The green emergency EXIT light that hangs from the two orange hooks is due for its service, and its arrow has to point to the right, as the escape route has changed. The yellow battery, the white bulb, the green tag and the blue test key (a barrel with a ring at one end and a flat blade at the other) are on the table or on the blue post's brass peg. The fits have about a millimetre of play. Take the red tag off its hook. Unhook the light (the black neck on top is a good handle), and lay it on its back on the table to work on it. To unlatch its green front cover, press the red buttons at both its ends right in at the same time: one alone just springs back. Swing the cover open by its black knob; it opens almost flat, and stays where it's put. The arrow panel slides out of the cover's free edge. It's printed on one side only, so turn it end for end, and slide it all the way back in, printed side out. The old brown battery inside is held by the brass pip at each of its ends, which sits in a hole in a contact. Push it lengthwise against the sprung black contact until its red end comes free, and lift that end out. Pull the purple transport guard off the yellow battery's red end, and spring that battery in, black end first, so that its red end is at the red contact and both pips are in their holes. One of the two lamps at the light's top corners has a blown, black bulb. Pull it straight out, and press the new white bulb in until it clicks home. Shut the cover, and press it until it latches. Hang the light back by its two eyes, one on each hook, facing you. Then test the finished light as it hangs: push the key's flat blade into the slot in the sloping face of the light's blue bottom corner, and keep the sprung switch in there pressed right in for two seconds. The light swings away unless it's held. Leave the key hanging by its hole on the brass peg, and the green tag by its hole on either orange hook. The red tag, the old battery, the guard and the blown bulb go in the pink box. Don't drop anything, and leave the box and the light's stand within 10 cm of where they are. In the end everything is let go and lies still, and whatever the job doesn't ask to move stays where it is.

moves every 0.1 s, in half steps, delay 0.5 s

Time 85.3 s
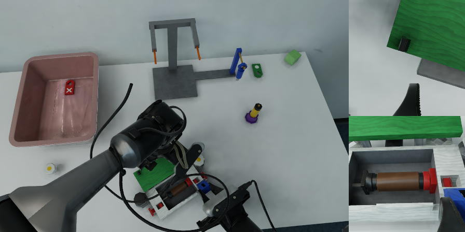C563 R519669281455555570584501554025 L489656301491599512438504421066

R502506496 L519500468498454482467
R502506498 L519498468496454481467
R504506498 L519498468496452481480
R504506498 L519498468496452481500
R504506496 L519498466498452482500
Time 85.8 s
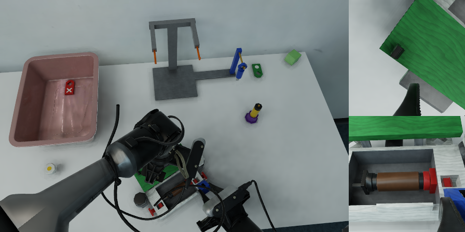C563 R519669281455555570584501554025 L491658295498600509467507406066

R502506496 L519498468498452482500
R504506496 L519498468498452482500
R504506498 L519498468498454480500
R504506498 L517498470498456482500
R502506496 L517496474498462484500
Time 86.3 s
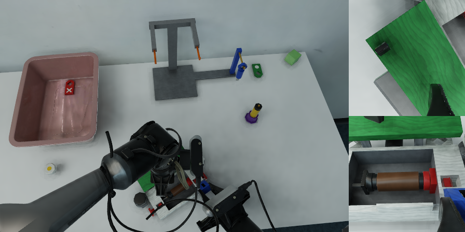C563 R519669281455555570584501554025 L494659289505600507500507400033

R502506496 L514496479497466486500
R504506496 L514496481499470486500
R504506498 L514496481499470488500
R504506498 L514494479499472488500
R502506496 L512494483499476490500
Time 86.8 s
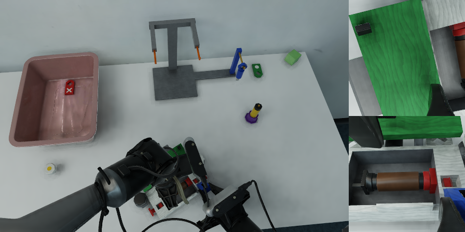C563 R519669281455555570584501554025 L497661283512599509531504405033

R504506496 L507492489501486492500
R504506496 L505492494501492494500
R504506498 L504492496
R502506498 L504492496
R504506496 L504492496
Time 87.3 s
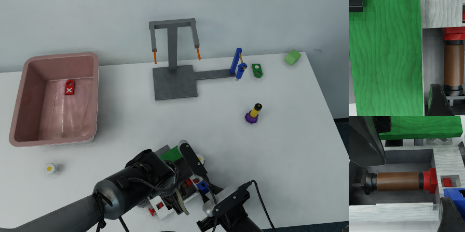C563 R519669281455555570584501554025 L499662280516598511549501413033

R504506496 L502492496
R504506496 L502496496
R502506498
R502506498
R504506496
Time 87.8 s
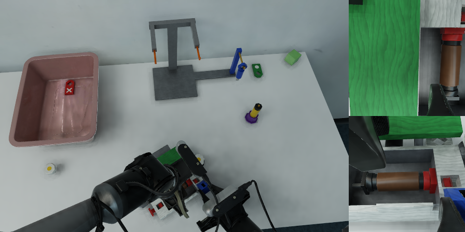C563 R519669281455555570584501554025 L499661279518598511553500415033

R504506496
R504506496 L508520505493502509500
R504506498 L517540508488502519500
R504506498 L517548508486502521500
R502506496 L510550505488502519500
R502506498 L502546504495502512500
R502506496 L500544504497502508500
